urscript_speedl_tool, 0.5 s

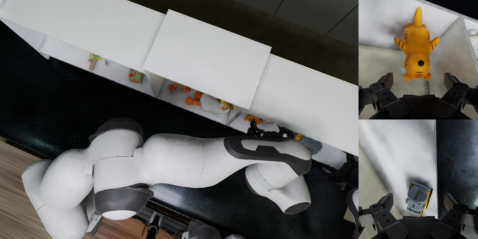R 551 1021 39, -27 80 53, -49 36 -79, 85. L 302 961 163, -3 60 80, -100 -6 1, 85. Camera 1197, 0 98 18, 100 0 0

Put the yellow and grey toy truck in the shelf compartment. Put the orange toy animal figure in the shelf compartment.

speedl(in_tool([-0.002, 0.000, 0.001, 0.00, 0.00, 0.00]), a=5) # right
rq_move(1) # right
speedl(in_tool([-0.001, 0.002, 0.000, 0.00, 0.00, 0.00]), a=5) # left
rq_move(1) # left
